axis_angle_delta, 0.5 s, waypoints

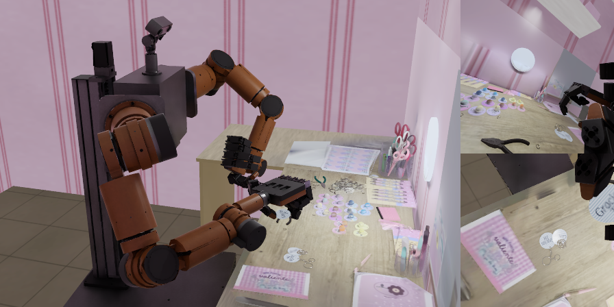R 524 -184 115, 3 21 -98, -96 -27 -9, 38, tips -94 -74 149, -104 -124 149, -70 -130 147, -37 -90 44, -19 -109 35. L 413 -44 210, 83 -55 -9, -15 -37 92, 25, tips -97 80 143, -87 103 146, -63 118 141, -37 91 42, -18 109 34. Base. Camera 581 -1640 856, -15 93 -34, 99 16 0

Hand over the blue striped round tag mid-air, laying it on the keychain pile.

right position: 1.9 -3.8 -3.3; rotation: -0.50 0.03 -0.86 7.8; gripper: 3.7; thumb: 0.0 0.0 0.0; index: 0.0 0.0 0.0; ring: 0.0 0.0 0.0; little: 0.0 0.0 0.0
left position: 0.0 0.0 0.0; rotation: 0.91 -0.41 0.04 0.1; gripper: 2.4; thumb: 0.0 0.1 -0.1; index: 0.0 0.0 0.0; middle: -0.1 0.1 0.0; ring: 0.0 0.0 0.1; little: 0.0 0.0 0.0
base: 0.0 0.0 0.0
